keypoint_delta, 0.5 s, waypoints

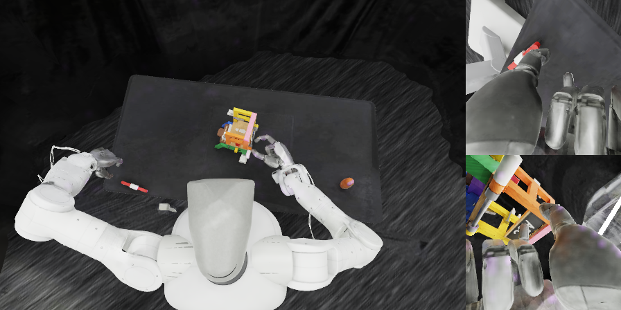R 83 1117 383, -94 18 30, -31 0 -95, 32, tips -46 -75 199, -44 -114 199, -24 -78 98, -3 -82 92, 18 -87 80. L -522 1205 307, -14 98 -11, 34 15 93, 38, tips -47 70 198, -46 117 199, -25 75 101, -5 78 96, 15 80 86. Camera 1288, -1 96 30, 100 1 0

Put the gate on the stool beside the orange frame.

R500500500502500504499500496t500500500i500501500r500500500 L510541470521500474529496482t500500500i500499500l500500500
